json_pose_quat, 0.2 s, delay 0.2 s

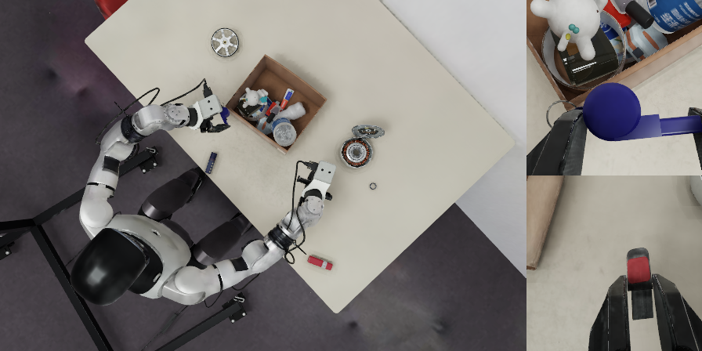R 437 -238 82, 66 24 -71, 31 -95 -4, 15. L 398 63 141, 52 -49 -70, -58 -80 13, 51. Camera 295 -150 1186, 4 3 -100, 60 -80 0
{"right": {"position": [0.437, -0.238, 0.082], "rotation": [0.078, -0.915, -0.135, -0.372], "gripper": 0.015}, "left": {"position": [0.398, 0.063, 0.141], "rotation": [0.178, 0.883, -0.260, 0.347], "gripper": 0.051}}

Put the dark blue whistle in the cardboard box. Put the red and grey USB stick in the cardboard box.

{"right": {"position": [0.447, -0.205, 0.124], "rotation": [0.091, -0.905, -0.135, -0.392], "gripper": 0.000}, "left": {"position": [0.441, 0.028, 0.150], "rotation": [0.194, 0.875, -0.210, 0.390], "gripper": 0.010}}
